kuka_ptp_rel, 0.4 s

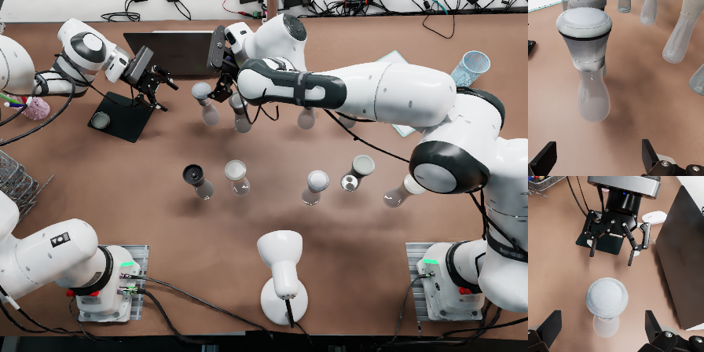R joints 43 46 12 -74 28 153 -58, 524 192 233, 12 67 -73, 99 -11 6, 89. L joints 29 35 -32 -110 -30 119 125, 548 350 111, -25 -69 -68, -95 31 4, 89. Camera -44 18 1044, 32 2 -95, -1 -100 -2

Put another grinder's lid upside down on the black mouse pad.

R: PTP_REL {A1 -0.14, A2 0.47, A3 0.02, A4 0.22, A5 0.57, A6 0.19, A7 0.20}
L: PTP_REL {A1 -0.10, A2 1.85, A3 -1.08, A4 0.37, A5 -0.99, A6 0.50, A7 0.16}
L: GRIP(88.5)
